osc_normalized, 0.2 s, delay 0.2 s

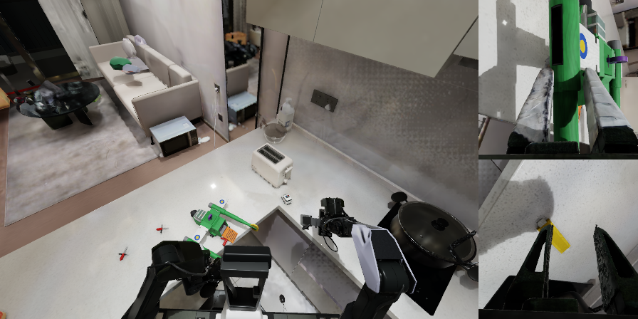R 384 -336 141, 52 -8 -85, 84 -10 53, 33. L 268 191 80, 85 36 -39, 49 -26 83, 26. Camera -50 2 966, 70 3 -72, 4 -100 0

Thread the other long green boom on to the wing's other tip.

[0.000, 0.000, 0.000, 0.000, 0.000, 0.000, 0.35, 0.032, -0.015, -0.005, 0.000, 0.000, 0.000, 0.74]
